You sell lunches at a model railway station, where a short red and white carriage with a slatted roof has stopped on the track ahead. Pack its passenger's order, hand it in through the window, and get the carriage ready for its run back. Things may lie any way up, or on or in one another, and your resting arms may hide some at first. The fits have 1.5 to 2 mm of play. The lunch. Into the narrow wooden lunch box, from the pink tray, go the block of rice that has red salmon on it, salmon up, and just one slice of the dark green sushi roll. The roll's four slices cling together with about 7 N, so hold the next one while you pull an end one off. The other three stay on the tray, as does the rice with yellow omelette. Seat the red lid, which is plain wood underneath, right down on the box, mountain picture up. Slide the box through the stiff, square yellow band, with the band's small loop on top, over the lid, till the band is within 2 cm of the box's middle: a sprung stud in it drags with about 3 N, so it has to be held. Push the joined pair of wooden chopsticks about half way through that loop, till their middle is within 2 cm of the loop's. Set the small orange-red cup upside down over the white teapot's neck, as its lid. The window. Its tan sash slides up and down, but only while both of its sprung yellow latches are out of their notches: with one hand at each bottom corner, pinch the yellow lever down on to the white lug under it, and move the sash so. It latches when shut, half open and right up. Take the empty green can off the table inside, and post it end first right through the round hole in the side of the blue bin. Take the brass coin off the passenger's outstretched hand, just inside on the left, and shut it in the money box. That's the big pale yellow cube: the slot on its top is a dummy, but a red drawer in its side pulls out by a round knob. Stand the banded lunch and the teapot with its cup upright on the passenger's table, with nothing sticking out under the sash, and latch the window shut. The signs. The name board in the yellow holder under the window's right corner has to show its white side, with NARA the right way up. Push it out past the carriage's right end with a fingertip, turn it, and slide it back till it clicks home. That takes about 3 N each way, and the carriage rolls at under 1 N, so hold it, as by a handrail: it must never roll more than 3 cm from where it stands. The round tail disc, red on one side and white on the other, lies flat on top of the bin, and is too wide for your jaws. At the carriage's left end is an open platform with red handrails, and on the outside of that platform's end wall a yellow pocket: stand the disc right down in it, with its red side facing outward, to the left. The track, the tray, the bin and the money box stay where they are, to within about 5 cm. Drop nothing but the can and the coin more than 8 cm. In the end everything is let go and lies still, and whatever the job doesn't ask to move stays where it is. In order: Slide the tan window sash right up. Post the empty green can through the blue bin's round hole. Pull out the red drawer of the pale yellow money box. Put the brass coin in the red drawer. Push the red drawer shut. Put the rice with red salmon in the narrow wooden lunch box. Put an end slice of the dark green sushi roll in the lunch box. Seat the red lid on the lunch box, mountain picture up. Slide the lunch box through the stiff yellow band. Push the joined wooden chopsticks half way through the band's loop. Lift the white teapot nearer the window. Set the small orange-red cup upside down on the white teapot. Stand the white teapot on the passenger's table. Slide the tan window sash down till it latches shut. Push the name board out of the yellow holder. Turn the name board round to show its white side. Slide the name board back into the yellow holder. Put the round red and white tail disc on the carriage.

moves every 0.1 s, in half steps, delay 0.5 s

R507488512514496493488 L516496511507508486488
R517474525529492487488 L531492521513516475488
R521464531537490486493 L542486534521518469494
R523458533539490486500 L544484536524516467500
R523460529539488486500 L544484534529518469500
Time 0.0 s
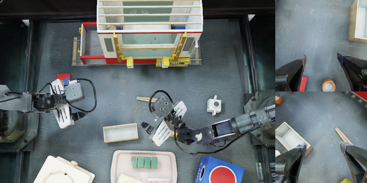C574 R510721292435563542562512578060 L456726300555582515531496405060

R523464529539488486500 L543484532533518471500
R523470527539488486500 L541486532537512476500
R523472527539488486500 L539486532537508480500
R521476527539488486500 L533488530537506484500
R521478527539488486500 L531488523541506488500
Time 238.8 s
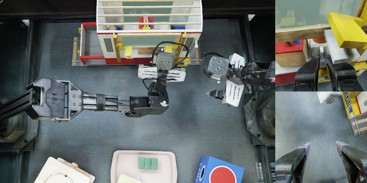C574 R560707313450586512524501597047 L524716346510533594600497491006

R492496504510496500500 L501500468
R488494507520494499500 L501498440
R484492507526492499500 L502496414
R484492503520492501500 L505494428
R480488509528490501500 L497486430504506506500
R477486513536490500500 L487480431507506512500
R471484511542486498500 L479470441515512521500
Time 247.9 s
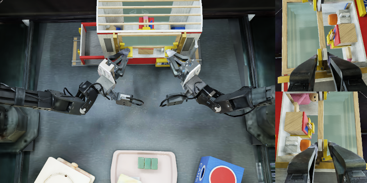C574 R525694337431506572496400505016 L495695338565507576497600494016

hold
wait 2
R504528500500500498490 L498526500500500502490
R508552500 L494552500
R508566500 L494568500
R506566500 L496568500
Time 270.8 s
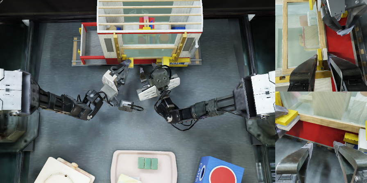C574 R511729338462527589592500539037 L495717338565506576498600494016

R500498504
R500498504
R500498504
R500496504
R500496502
R500496504
R500498504
R506498508
R512498511
R512498511
R516494511
R520492511
R516496511
R510498510
R512498511
R512498511
R512500511
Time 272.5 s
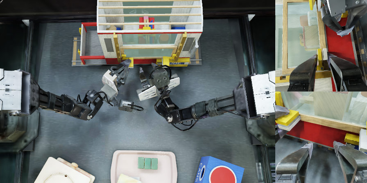C574 R510729338461526588592500540037 L495717338565506576498600494016

R512498511
R512500511
R512498511
R512496511
R511498513
R511498513
R512500511
R512496511
R512498511
R512498511
R512498511
R512498511
R502500500502502502500
R494502490506502504500
R493504486506502502500
R493506484512500505500
R493506478518498509500
R495508484520498507500
R501512488514498505500
R501514488508498502500
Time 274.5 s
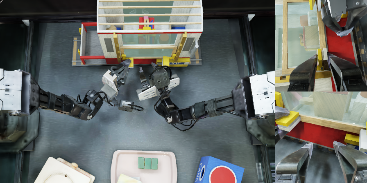C574 R510729338461524589592501540037 L495717338565506576498600494016

R502516490
R504520494498498496500
R506514492 L500496500
R510510492496498498500
R510512492
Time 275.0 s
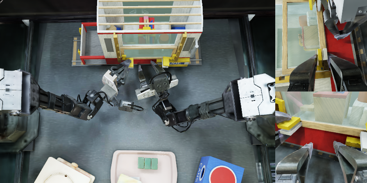C574 R509728340462509592593501538037 L495718338565506576497600494016

R510510494
R512510495
R510510492
R512512495
R512512493
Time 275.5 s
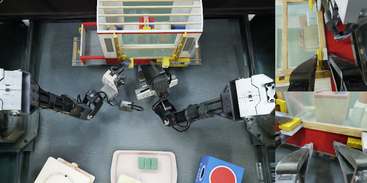C574 R509728340461507592592501539037 L495718338565506576497600494016

R510510492
R506506492
R504504494
R502502494
R500500496
R496500494
R498500494
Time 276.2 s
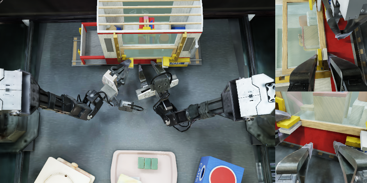C574 R509728340461508592592501539037 L495718338565506576497600494016

R496500494
R498500494
hold
R498502498
R496498498
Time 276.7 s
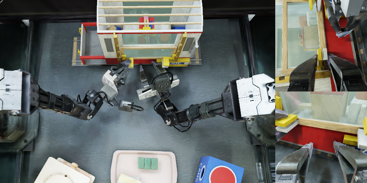C574 R510729340462509592592501538037 L495718338565506576497600494016

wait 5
R508496498
R516492497
R522492495
R526496497502500502500
R528498497
R530500495
R534500502
R536500508
R530500509
R526500511
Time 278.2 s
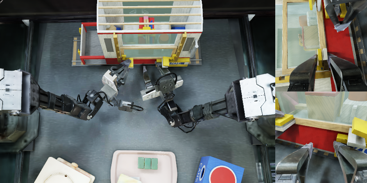C574 R514728339461509592592501539037 L495718338565506576497600494016

R526502511
R528500511
R524500511
R517504515
R511510517498504498500
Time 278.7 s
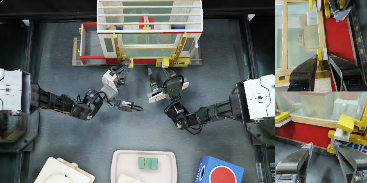C574 R518728337459508591591501541037 L495718338565506576497600494016

R509508518
R509508514
R509508514
R511506515
R511506515
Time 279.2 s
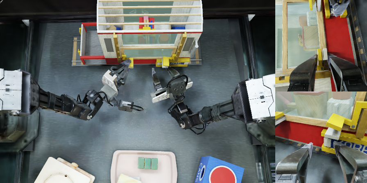C574 R521728338460508591592501540037 L495718338565506576497600494016

R509508512
R509506512
R509506512
R507506512
R508506510
R508504510
R508504510
R508504510
R508506508
R506502508
R506504508
R508506510
R506504508
R508504510
R508504510
R508506510
R506504508
R500500496500504500523
R493494482500502502523
R499498484498514500514
R501504484498522498500
R499502484500530498500
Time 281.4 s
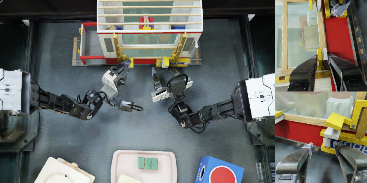C574 R521729338459509591591501541037 L495718338565506576497600494016

R497498484500534500500
R495494484498536502500
R495494486498538502500
R491494484498536502500
R491492484498536502500
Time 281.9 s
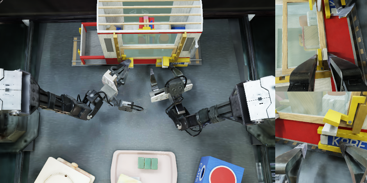C574 R523730338470511595595500530059 L495718338565506576497600494016

R491492486498528504500
R490492490500520504500
R488494493500508502500
R486492495
R484492491502494502500
